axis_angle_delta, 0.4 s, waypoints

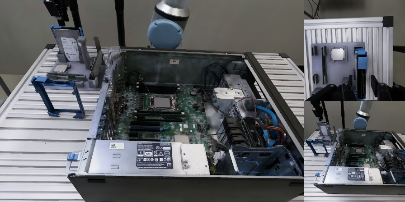R 58 -402 181, -1 1 -100, -100 6 1, 38. Camera 757 -111 482, -69 6 -72, 3 100 5

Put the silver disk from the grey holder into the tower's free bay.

position: 0.0 0.0 -2.9; rotation: 0.61 0.46 -0.64 0.1; gripper: 3.8
